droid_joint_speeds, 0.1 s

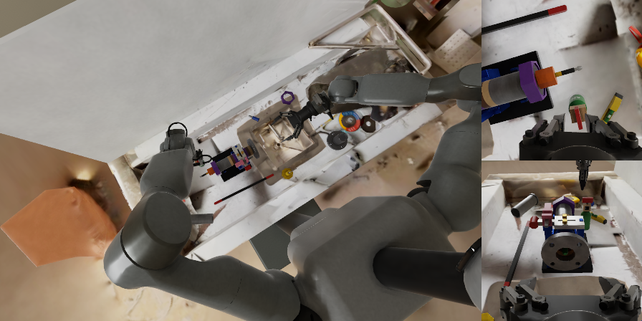R joints 29 27 -96 94 59 11 -42, 429 -106 173, 4 81 -58, 100 -5 0, 89. L joints 119 69 -42 -89 39 -36 -2, 509 262 166, 2 -3 -100, 32 95 -2, 31. Camera 264 182 1069, 16 -9 -98, -52 -85 0

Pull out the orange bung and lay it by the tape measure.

[0.00, 0.00, 0.00, 0.00, 0.00, 0.00, 0.00, 0.00, -0.26, -0.18, 0.15, -0.41, 1.20, 0.34, -0.63, 0.57]
